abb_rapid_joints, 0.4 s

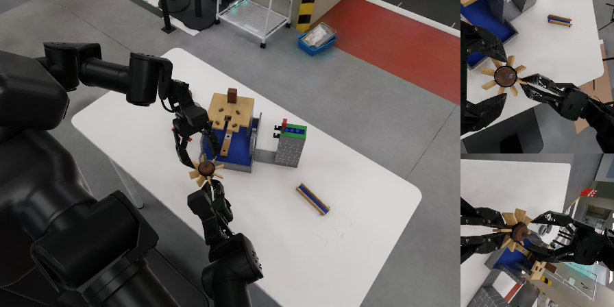R joints 8 -70 40 -120 -17 -7 -3, 346 -121 93, 59 71 -39, 81 -48 34, 6. L joints -63 27 -74 -110 13 56 -60, 371 -72 129, -14 -48 -87, -96 28 0, 67. Camera 17 -490 976, 42 37 -83, 65 -76 -1
T_ROB_R: MoveAbsJ [8.1,-69.8,40.0,-120.3,-16.6,-6.7,-2.6], vmax, fine, tool0;
T_ROB_R: g_MoveTo 6.1;
T_ROB_L: MoveAbsJ [-63.1,27.3,-73.7,-110.3,13.0,55.7,-60.0], vmax, fine, tool0;
T_ROB_L: g_MoveTo 66.7;

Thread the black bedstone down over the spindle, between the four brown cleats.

T_ROB_R: g_MoveTo 0.0;
T_ROB_L: MoveAbsJ [-67.2,30.1,-70.5,-114.5,15.3,58.9,-63.7], vmax, fine, tool0;
T_ROB_L: g_MoveTo 66.9;
